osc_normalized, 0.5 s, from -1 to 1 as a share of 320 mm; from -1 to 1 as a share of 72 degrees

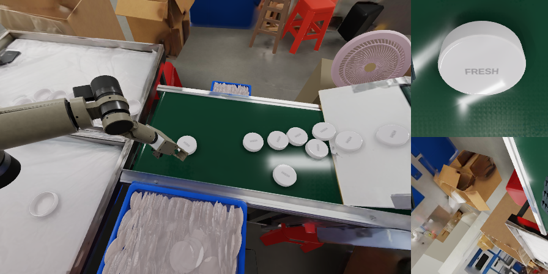R 572 -568 262, 79 32 -53, -61 54 -58, 75. L 593 103 45, 28 -24 -93, 64 76 0, 76. Base. Head 0 60. Camera 302 -1 637, 50 0 -87, 0 -100 0

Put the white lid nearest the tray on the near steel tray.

[0.000, 0.000, 0.000, 0.000, 0.000, 0.000, -1.00, 0.014, -0.011, -0.093, 0.006, -0.001, 0.007, -1.00, 0.000, 0.000, 0.000, 0.000, 0.000]
